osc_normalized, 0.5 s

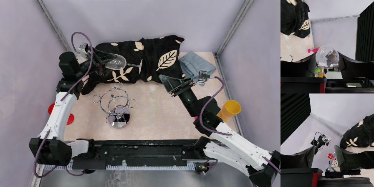R 230 -91 420, 80 50 35, 51 -25 -82, 74. L 335 132 407, 64 -77 -6, -7 -14 99, 69. Camera -155 -8 959, 50 3 -87, 0 -100 -3

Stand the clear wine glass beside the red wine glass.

[-0.047, 0.383, -0.100, -0.530, -0.130, 0.154, -0.16, 0.025, 0.613, -0.275, 0.550, -0.156, 0.454, -0.09]
